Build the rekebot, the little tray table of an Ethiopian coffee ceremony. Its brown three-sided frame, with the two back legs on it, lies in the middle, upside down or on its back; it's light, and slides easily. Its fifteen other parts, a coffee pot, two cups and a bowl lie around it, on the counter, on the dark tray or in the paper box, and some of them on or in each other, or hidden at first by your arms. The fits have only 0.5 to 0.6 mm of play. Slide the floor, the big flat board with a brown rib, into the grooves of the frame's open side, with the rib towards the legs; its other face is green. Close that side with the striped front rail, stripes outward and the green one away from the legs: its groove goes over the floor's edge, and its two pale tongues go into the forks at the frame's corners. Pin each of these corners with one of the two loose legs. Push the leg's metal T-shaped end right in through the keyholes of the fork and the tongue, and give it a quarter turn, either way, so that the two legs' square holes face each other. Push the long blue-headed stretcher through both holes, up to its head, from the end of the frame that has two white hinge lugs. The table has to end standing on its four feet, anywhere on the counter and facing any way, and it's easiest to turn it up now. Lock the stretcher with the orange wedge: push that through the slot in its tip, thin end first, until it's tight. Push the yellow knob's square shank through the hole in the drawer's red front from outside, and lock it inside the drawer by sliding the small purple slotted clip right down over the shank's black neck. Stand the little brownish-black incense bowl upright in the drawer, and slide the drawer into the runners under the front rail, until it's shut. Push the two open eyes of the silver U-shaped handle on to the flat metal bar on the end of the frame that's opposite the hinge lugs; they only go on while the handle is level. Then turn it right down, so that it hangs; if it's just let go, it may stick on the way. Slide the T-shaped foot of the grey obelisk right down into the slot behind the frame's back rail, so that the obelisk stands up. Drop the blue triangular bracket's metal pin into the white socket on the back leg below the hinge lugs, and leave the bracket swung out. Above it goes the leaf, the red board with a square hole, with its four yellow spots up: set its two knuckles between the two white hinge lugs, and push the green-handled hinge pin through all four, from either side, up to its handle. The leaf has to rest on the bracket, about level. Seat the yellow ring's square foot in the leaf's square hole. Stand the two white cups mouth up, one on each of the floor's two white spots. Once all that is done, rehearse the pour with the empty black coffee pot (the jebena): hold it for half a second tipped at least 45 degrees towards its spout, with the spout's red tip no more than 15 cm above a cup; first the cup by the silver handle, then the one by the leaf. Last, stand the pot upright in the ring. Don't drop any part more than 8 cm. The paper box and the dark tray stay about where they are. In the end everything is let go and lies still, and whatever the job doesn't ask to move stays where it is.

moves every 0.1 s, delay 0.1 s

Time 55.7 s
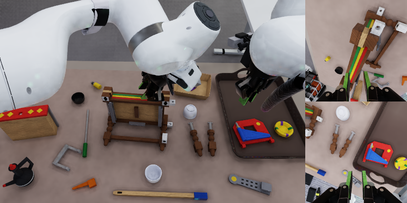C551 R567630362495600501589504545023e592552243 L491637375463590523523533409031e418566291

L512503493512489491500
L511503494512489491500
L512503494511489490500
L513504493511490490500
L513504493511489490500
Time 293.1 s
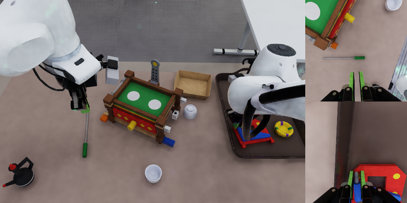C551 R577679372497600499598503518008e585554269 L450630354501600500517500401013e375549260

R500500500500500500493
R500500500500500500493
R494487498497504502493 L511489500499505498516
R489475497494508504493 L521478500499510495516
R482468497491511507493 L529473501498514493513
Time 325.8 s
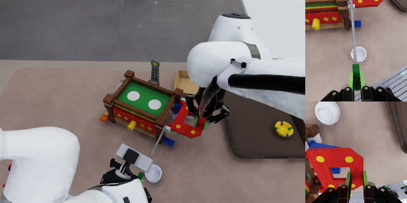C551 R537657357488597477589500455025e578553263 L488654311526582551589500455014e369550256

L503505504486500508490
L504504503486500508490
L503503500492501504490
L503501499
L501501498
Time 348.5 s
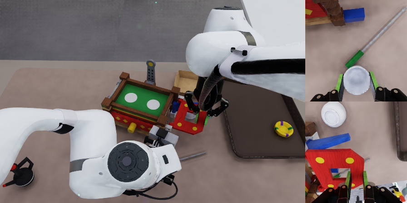C551 R538657361493595471595497468026e583555273 L500673327514594531591500459053e399551266

L492454518
L491456524
L490458526500499500490
L488462532
L487465534
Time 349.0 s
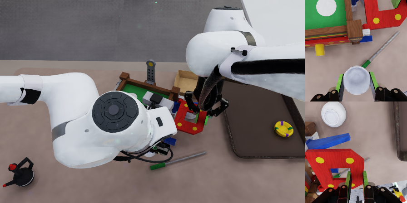C551 R538657361493595471595497468026e583555273 L495650338515594531591499460053e387549266

L488475533
L490482530500499501490
L491487528
L491489530
L490491532500499500490
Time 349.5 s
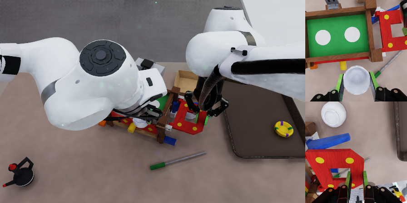C551 R538657361493595471595497468026e583555273 L490639355513594532592500461053e386550267

L489493532
L491494532
L490495532
L489496533500499500490
L491499529
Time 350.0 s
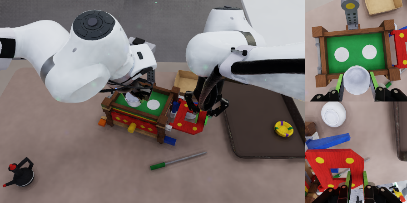C551 R538657361493595471595497468026e583555273 L484636372513594532592500462053e390550270

L494501523
L496503518
L496501516
L498500511
L499503507
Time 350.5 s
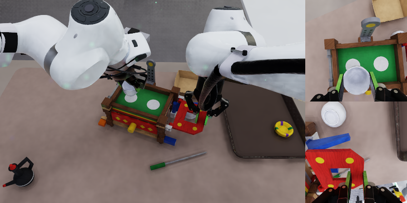C551 R538657361493595471595497468026e583555273 L480636382513594532593500462053e396551272

L500505505
L499507506
L499506505
L499506504500499499490
L499506505
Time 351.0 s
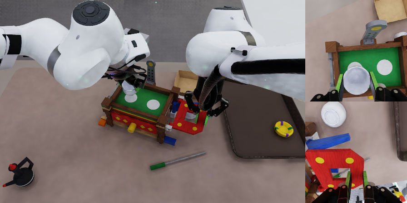C551 R538657361493595471595497468026e583555273 L480639385513594532593500463053e398552273

L499504504
L500502502
hold
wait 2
L500505501
L500509501
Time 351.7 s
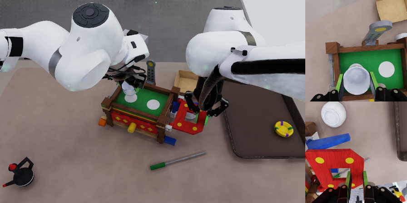C551 R538657361493595471595497468026e583555273 L480641386513594532593500463053e399552273

L500509502
L500507502
L499506501
L499507501
L500506501
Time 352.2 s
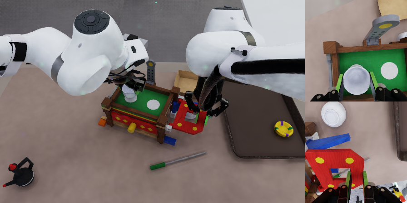C551 R538657361493595471595497468026e583555273 L479645386513594532593500463053e400553274

L501506501
L500507501
L500505501
hold
hold
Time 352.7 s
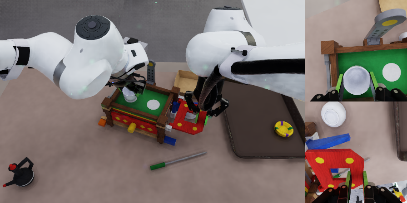C551 R538657361493595471595497468026e583555273 L479647386513594532593500463053e401553274

hold
L500500500500500500516
L500500500500500500516
L500500500500500500516
L500500500500500500511
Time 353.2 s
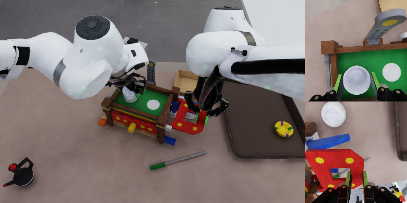C551 R538657361493595471595497468026e583555273 L479647386513594532593500463067e401553274

hold
hold
hold
L499494498
L499489496
L497482494
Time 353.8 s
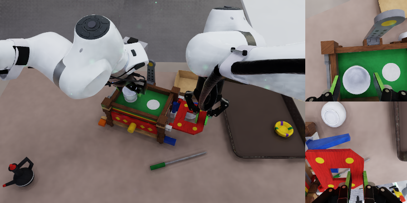C551 R538657361493595471595497468026e583555273 L479646386514594532593499463069e400553274

L496481493
L501479483500505500461
L505478472500510499461
L508489465500514497464
L508502466500516496473
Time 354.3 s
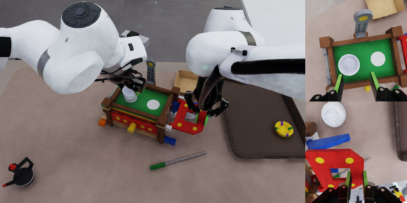C551 R538657361493595471595497468026e583555273 L481635375520593530587498451046e390551270

L506508480500510497483
L508510480501510497493
L509511476502513497500
L508512475500510497500
L505514479501510497500
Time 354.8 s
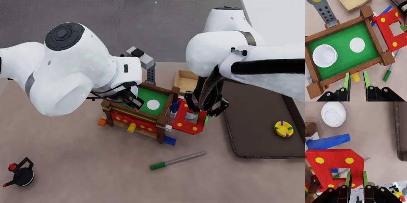C551 R538657361493595471595497468026e583555273 L485640364530592526575494434029e382550269

L509515478502513497500
L509518475501511496500
L506518478501510496500
L508517478503512496500
L509520476502511496500
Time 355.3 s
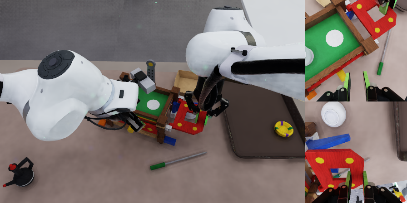C551 R538657361493595471595497468026e583555273 L488648353539589522560493420029e378550269

L508522477502510495500
L508521478503511495500
L508522476503511495500
L508523478503510496500
L509520483503508497500
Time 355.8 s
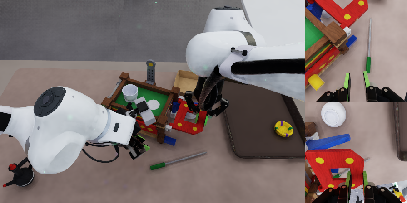C551 R538657361493595471595497468026e583555273 L492660340550585518542494409029e378551272

L508518486502506497500
L506515489502505497500
L503508493501504498500
L503507495
L505507497500502499500
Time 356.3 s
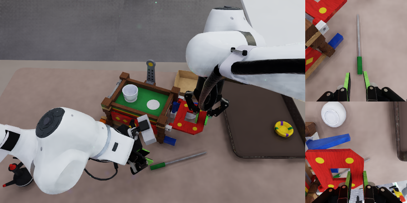C551 R538657361493595471595497468026e583555273 L495667334554582516533496406029e381552277

L506509496
L504508497500501499500
L503507498501501500500
L503507498501502500500
L504507497
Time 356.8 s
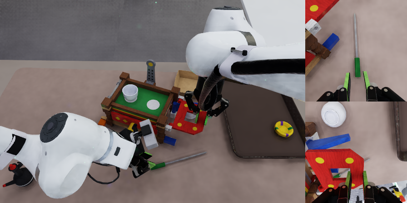C551 R538657361493595471595497468026e583555273 L497671333556582515530497405029e384553281

L503506498
L502503499
hold
hold
hold
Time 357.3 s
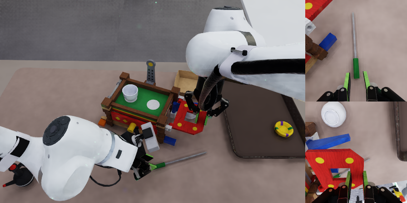C551 R538657361493595471595497468026e583555273 L498672333556582515530497405029e386553282

hold
L505507501
L508512502
L509512502
L506508502
L504507503
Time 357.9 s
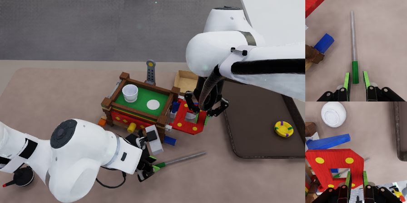C551 R538657361493595471595497468026e583555273 L500676333556582515530497404029e390555285

L505506501
L505506501
L504506501
L504507501
L503505501
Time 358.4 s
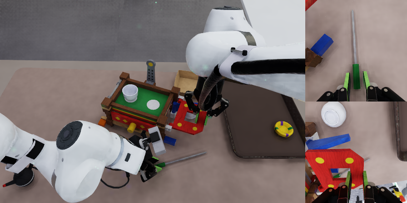C551 R538657361493595471595497468026e583555273 L502680334556582515530497404029e393556288

L502502500500500499470
L501500500500500499470
L500501500500500499473
L500501500500500500483
L500501499500500500486
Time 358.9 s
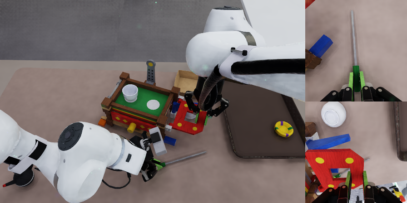C551 R538657361493595471595497468026e583555273 L503680334556581515530497405014e393557289

L500501499500500500486
L500501499500500500486
L496493490498497500490
L492485480496493500490
L490480479496489500490
L492483482496487500490
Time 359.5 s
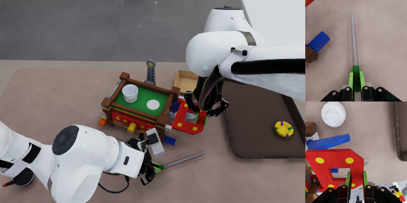C551 R538657361493595471595497468026e583555273 L501676328555582516539492408014e391554283

L494484484495486499490
L493485485495485499490
L492485483495483499490e499491453
L492485480495480500490e500492445
L490484476496477500490e501493433
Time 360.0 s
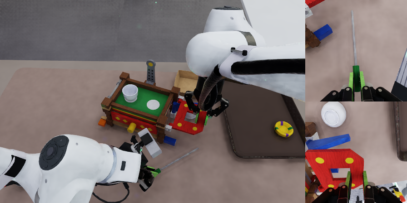C551 R538657361493595471595497468026e583555273 L499669323554582521553486416014e388550269

L488484472496473501490e500496421
L485483469498470501490e500500407
L482483467499467503490e500505393
L479486468501465504490e503511384
L477490470502462505490e506519377
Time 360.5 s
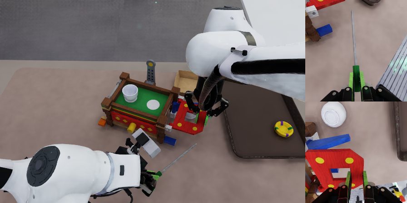C551 R538657361493595471595497468026e583555273 L500661317555580525564479426014e385549255

L475494476503461505490e510525379
L475498483504460506490e514530385
L479502496504464505490e520530407
L486503506504470504490e524526433
L493503509503483502490e519516465
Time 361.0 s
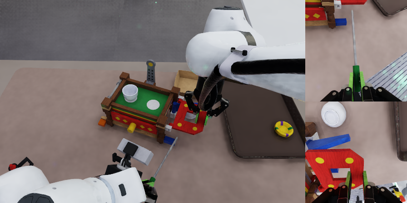C551 R538657361493595471595497468026e583555273 L495654310541580543588479457014e383554226

L502500504501496501490
hold
hold
hold
hold
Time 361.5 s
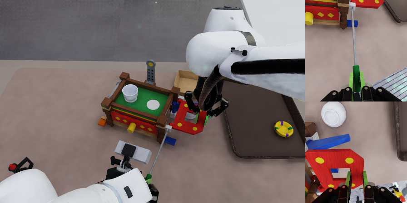C551 R538657361493595471595497468026e583555273 L494655311535580548592481465014e388558218

R500501499 L501499502500501499490
L501499504
R499501498500502500490 L501500505
R499501498 L501501504
R500501498 L502500504
R500501498500502500490 L502501505
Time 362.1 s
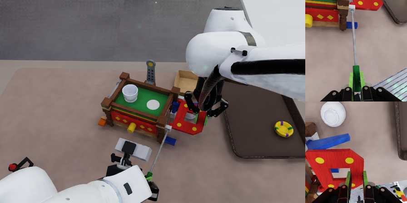C551 R538657361492595471594497466026e582555273 L495654313536580548591480464014e389557220

L503501505
L503500505
L502500503
hold
hold
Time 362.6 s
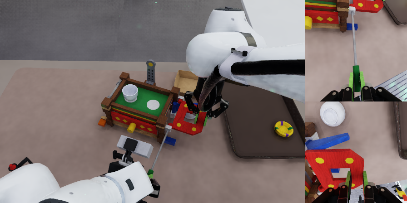C551 R538657360492595471593497465026e582555272 L495655315536580548591480464014e390556221

hold
L502500503
L503500506
L504499508
L503500507
L505500511
L506500515
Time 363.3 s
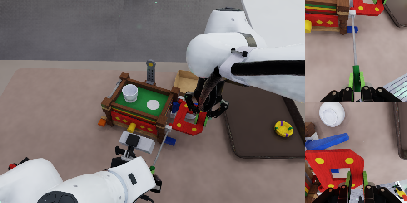C551 R538657360492595471593497464026e582555272 L497655318536580548591480464014e393556224

L508500520
L507501519
L507500518
L507500518
L508500519
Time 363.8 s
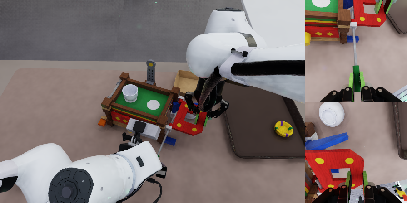C551 R538657360492595471593497464026e582555272 L500654327537580548591480464014e398554231

L508501518
L505500511
L504500508
L504500508
L505500511
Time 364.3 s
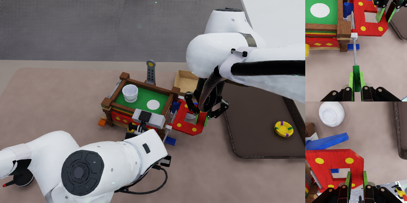C551 R538657360492595471593497464026e582555272 L503655334536580548591480464014e403553237

L504500509
L503500506
L503500505
L503500506
L504500507
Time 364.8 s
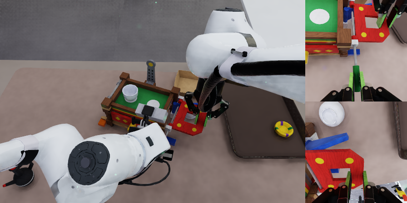C551 R538657360492595471593497464026e582555272 L504655338536580548591480464014e405553240

L503500505
L502500502
hold
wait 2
L501501500501501500490
L501501500502501500490
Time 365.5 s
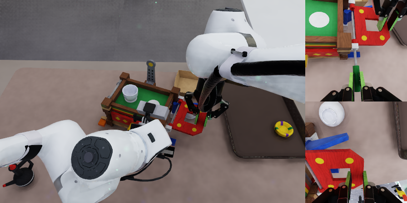C551 R538657360492595471593497464026e582555272 L505655339536580548591480463014e406553242

L500501500503500500490
L500501500
hold
hold
hold
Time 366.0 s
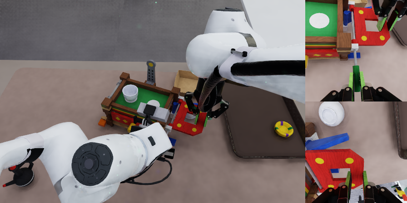C551 R538657360492595471593497464026e582555272 L505655339536578550591481463014e407554241

hold
hold
hold
L501500503
L502500505
L503500506
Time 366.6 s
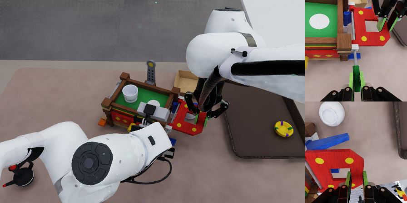C551 R538657360492595471593497464026e582555272 L505655340537578550591481463014e407554241

L503501506
L503501508
L504500510
L503500507
L502500506
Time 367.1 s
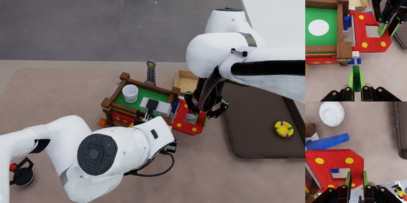C551 R538657360492595471593497464026e582555272 L507655344537578550591481463014e409554245

L502500505
L503500507
L503500507
L503500507
L503500507
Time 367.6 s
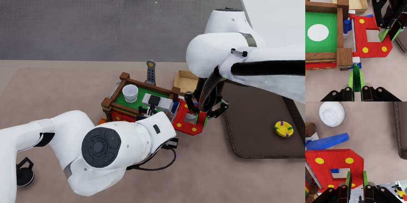C551 R538657360492595471593497464026e582555272 L508655347537578550591481463014e411554248

L502500505
L501501502
hold
hold
hold
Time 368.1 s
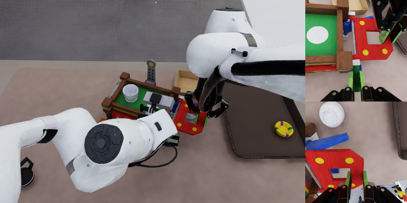C551 R538657360492595471593497464026e582555272 L509655349537578550591481463014e411554249

hold
R499500499
R500500500 L500500500
R500500500499500500516 L500500500501500500516
R500500500499500500516 L500500500501500500516
R500500500500500500516 L500500500501500500516
R502500503501500500510 L498501500500500500508
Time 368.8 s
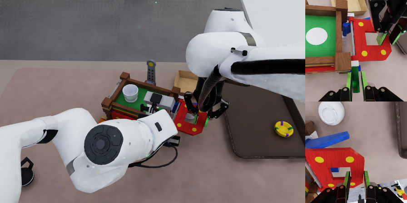C551 R537657360491595470594497465041e582555273 L509655349537578551591481462030e411554249

R503500502 L498501500
R502501501
hold
hold
hold
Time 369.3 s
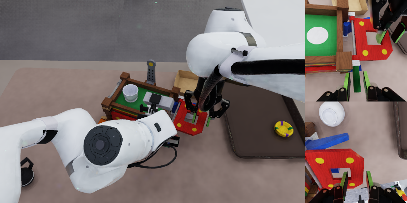C551 R538657360492595470594497465042e582555273 L509655349537578551591481462030e411554249

hold
hold
R501490504 L497492495
R502480506 L493484489
R506482514 L485477489498499501500
R509492520498500501500 L478474493497499503500
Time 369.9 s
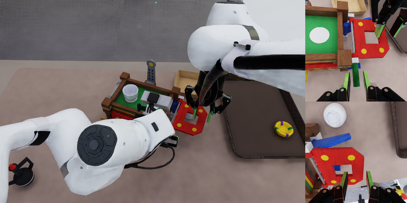C551 R539651363492595471594497465042e584556275 L506650346537578550591481462030e406553245

R509499523497500502500 L477473496497500503500
R509499523495501502500 L476476497496500502500
R508498521494501502500 L473477499495499503500
R507500521493500503500 L472477501494499503500
R505501516495500502500 L483483500496500502500
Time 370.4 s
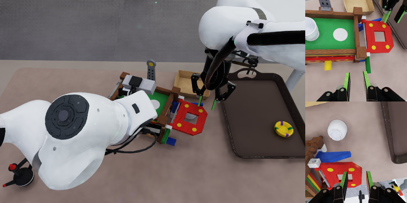C551 R543652374487593464593499464042e589561287 L494639346533583545592483464030e396552237

R506501515495500502500 L482484499496500502500
R506501516495501502500 L477483500496500503500
R509504523493501503500 L470475501495500503500
R507504517495500502500 L482483499496500502500
R503510512496500501500 L480497500495500502500
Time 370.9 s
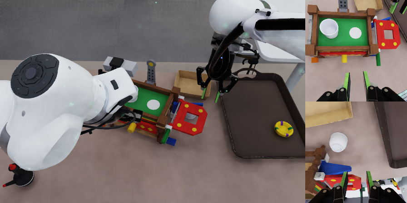C551 R548654383482588456593500463042e595570301 L482629347528588539593486466030e389552231

R502516508496500501500 L474505501495500503500
R503517508496500502500 L477503501496500502500
R501515501 L493498498
R497509492 L503498497
R496506491
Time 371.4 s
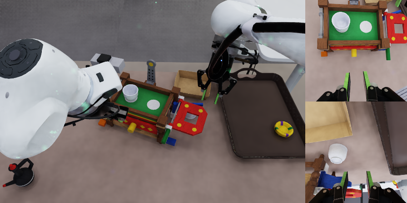C551 R549662385480585451593500463042e596577308 L474630348525591534593487467030e387553230

R496503492
R497498490
R497497491
R497499491
R497499493
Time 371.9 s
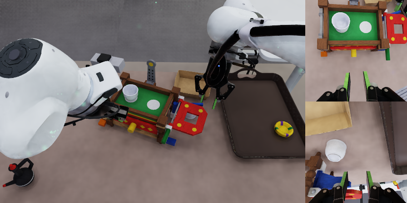C551 R547663382480585451593500463042e596574305 L474630348525591534593487467030e387553230

R497499491
R498498494
R498498494
R497499493
R497499492
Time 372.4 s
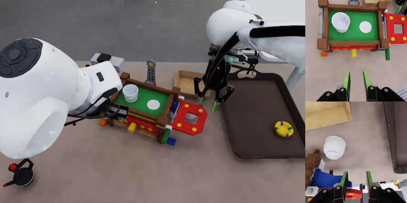C551 R546663379480585451593500463042e595572303 L474630348525591534593487467030e387553230

R497498493
R499498496
R499499498
hold
hold
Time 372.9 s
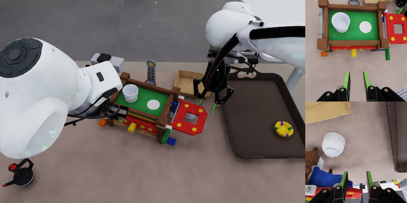C551 R545663377480585451593500463042e595571302 L474630348525591534593487467030e387553230

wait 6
R500498512500502500531
R500496524501504500531
R494505529501506499529
R488514523500505499519
R485516517500504499510
